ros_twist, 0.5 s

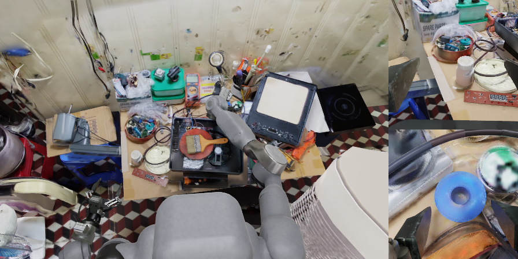R 745 -191 31, 47 -25 -85, -46 -89 0, 67. L 307 336 211, 93 -26 -25, -28 -96 -4, 88. Camera 5 19 1322, 43 -3 -90, -5 -100 1

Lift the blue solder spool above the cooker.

right_twist: {linear: {x: 0.001, y: -0.001, z: 0.000}, angular: {x: 0.01, y: 0.01, z: 0.00}}
right_gripper: {position: 0.041}
left_twist: {linear: {x: 0.000, y: 0.000, z: 0.000}, angular: {x: 0.00, y: 0.00, z: 0.00}}
left_gripper: {position: 0.088}
